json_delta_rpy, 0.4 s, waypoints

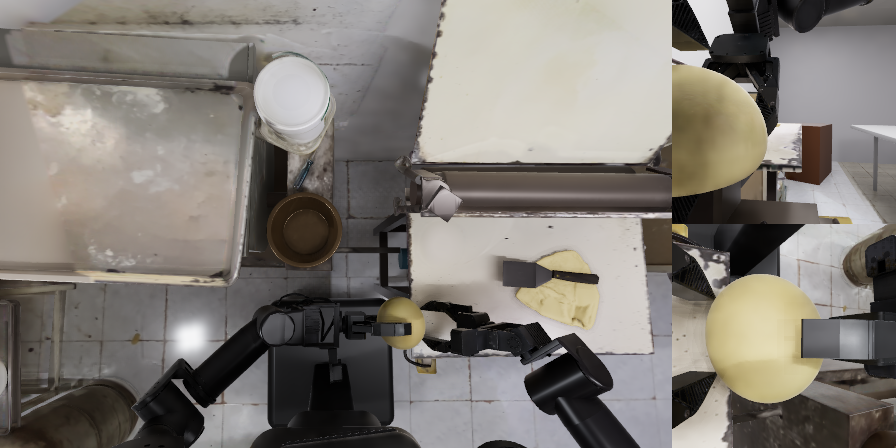R 152 -230 16, 0 57 -82, 100 0 0, 65. L 155 -190 48, 0 -100 -1, 0 1 -100, 102. Camera 302 7 931, 11 -2 -99, 0 -100 2

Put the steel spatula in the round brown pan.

{"right": {"position": {"x": -0.6, "y": -29.9, "z": 3.9}, "rotation": {"roll": -0.9, "pitch": 0.0, "yaw": -0.5}}, "left": {"position": {"x": 0.2, "y": -0.8, "z": 1.1}, "rotation": {"roll": -0.4, "pitch": 0.3, "yaw": 0.2}, "grip": 0.79}}
